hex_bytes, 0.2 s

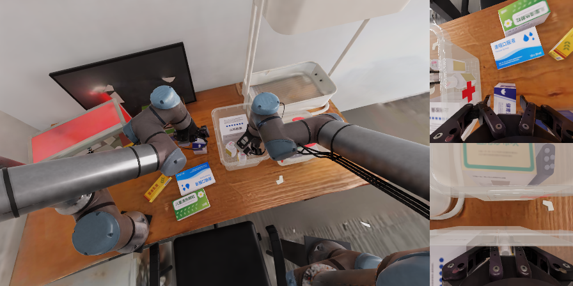R 125 692 318, 0 100 0, 16 0 -99, 30. L -120 666 345, 17 98 2, -98 17 -8, 74. Camera 755, -5 89 45, 100 6 0

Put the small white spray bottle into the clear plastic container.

7FD80272B8008008007A37FE80089D80080080026F
